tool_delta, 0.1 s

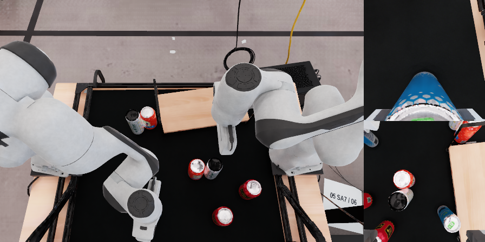R 126 699 287, -2 100 1, -4 -1 100, 77. L -99 937 56, 0 100 0, -15 0 -99, 53. Camera 1050, 1 91 40, 100 -1 0

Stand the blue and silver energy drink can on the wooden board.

L500494461500500500459
